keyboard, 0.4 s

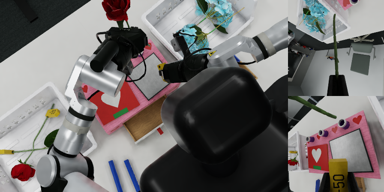R 75 1138 301, -62 77 16, 76 54 37, 28. L -33 996 392, 34 61 71, -94 30 19, 4. Camera 1354, 0 98 19, 100 0 0

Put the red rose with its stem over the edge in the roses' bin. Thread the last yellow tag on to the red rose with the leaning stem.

R> d2 r33 w36 k3 e4 j10 x28 L> a12 r33 s35 i6 q6 l14 x4
